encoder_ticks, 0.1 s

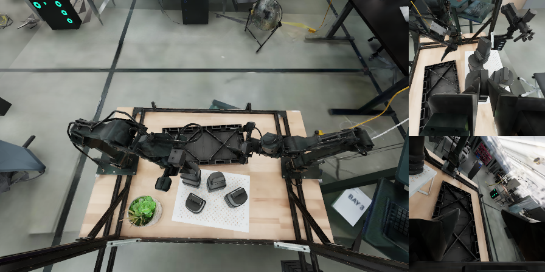R joints 5 66 47 -3 29 -32, 57 -93 265, 41 85 -33, 75 -11 65, 79. L joints -15 89 108 -65 -1 -3, -115 79 369, -20 -68 -71, -97 24 4, 11. Camera -257 21 941, 43 1 -90, 2 -100 0
2103,2794,2578,2017,2377,1685,79,1874,3060,3274,1314,2039,2012,11

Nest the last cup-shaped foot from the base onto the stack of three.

2103,2794,2578,2017,2377,1685,80,1874,3038,3218,1351,2040,2014,0
